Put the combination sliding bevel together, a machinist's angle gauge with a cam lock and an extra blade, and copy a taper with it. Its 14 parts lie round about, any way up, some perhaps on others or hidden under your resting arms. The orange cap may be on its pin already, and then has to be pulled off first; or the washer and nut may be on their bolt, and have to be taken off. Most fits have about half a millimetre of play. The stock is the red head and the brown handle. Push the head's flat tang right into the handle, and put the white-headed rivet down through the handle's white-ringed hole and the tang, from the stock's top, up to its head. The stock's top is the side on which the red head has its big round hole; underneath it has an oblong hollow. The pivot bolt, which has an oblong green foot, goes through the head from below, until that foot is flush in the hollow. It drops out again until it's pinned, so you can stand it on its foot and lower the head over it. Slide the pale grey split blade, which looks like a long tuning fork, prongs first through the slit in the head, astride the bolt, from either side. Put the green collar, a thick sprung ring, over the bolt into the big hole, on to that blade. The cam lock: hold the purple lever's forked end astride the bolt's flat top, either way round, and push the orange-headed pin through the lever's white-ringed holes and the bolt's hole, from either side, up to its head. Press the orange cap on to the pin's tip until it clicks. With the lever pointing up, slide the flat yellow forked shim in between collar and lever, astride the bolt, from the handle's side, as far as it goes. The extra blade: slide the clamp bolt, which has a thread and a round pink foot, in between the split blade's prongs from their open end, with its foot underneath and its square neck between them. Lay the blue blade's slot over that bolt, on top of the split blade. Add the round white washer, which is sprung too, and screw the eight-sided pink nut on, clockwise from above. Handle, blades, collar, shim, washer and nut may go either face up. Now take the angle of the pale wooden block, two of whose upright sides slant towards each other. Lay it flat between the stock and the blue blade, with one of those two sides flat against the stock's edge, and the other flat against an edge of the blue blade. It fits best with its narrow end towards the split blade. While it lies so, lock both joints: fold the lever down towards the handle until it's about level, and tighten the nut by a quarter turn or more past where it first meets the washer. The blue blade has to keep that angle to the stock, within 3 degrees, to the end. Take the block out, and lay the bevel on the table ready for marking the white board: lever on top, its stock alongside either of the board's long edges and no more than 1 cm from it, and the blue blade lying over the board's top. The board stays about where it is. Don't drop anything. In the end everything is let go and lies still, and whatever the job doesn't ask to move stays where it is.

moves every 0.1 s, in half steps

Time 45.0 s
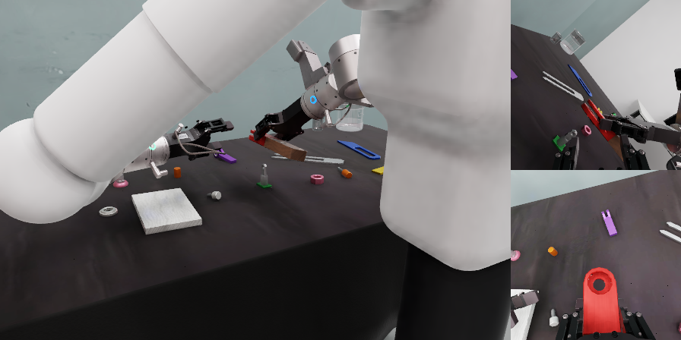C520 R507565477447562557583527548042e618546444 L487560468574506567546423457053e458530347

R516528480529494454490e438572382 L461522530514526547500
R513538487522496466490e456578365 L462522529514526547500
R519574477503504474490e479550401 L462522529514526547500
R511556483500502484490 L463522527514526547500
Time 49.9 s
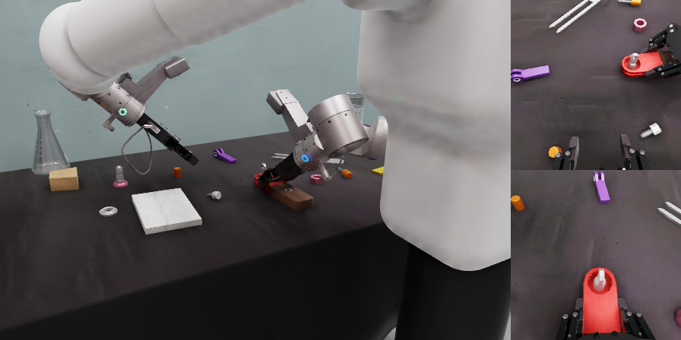C520 R510588475460564565585500553042e614559414 L469576480563571532546500411054e456509383

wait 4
R509502505500494500490
R521504509500488500490
R530502514500486500490
R535502517501484498490
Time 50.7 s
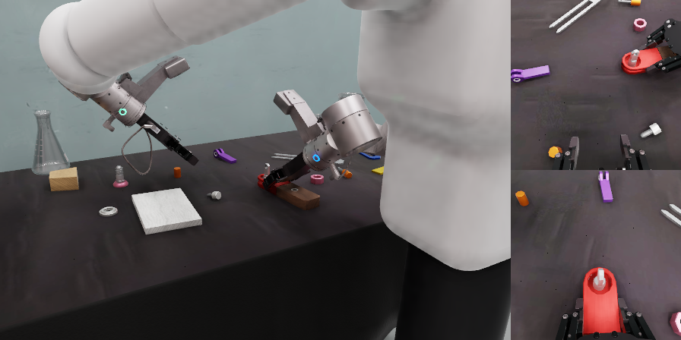C520 R513588476453564561580501560042e621559418 L469576480563571532546500411054e456509383

R533502516501486498490
R530502514500488497490
R524502511500490497490
R515502510
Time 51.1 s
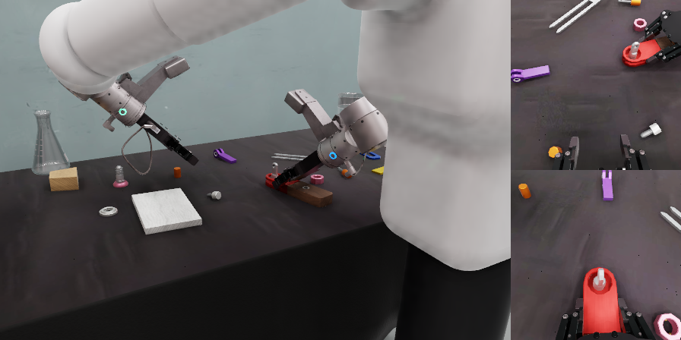C520 R517588478448564557574501567042e629556422 L469576480563571532546500411054e456509383

R514502508501496498490
R515502507500494500490
R518502509500494500490
R520502511500494497490
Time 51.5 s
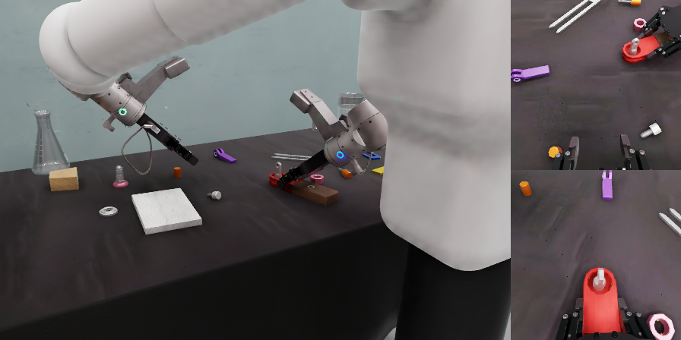C520 R519588478446564554571501570042e633555424 L469576480563571532546500411054e456509383

R514502508500494497490
R508502506
R505502504
R503502502
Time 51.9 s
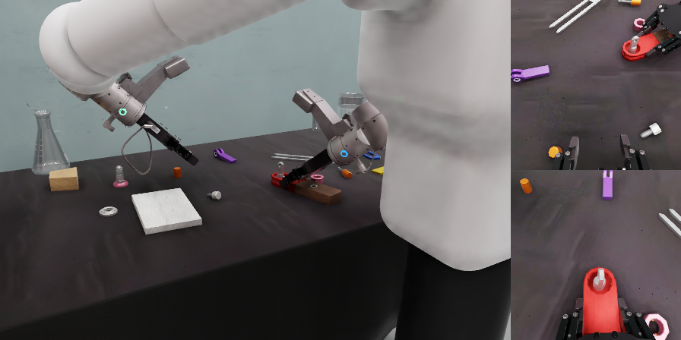C520 R520588479445564553570500572042e635554425 L469576480563571532546500411054e456509383

R503502502
R503502502
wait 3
R500500500500500500514
R500500500500500500514
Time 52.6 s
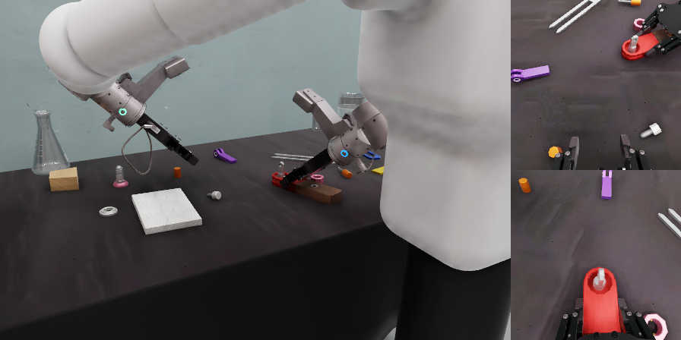C520 R521589479445564553570500572047e635554425 L469576480563571532546500411054e456509383

R500500500500500500512
hold
hold
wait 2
R505480494
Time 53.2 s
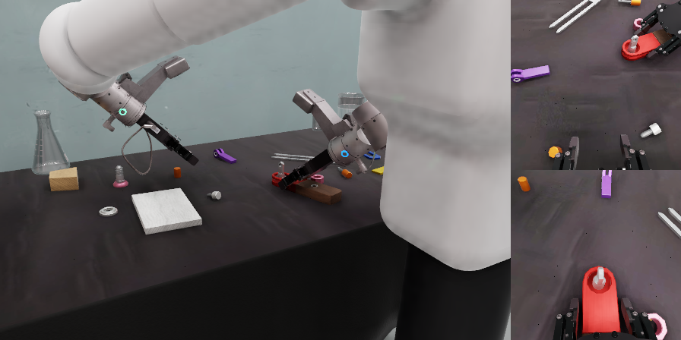C520 R521588479446565553570500572055e635554425 L469576480563571532546500411054e456509383

R513462487
R514452483
R514456483
R506474489
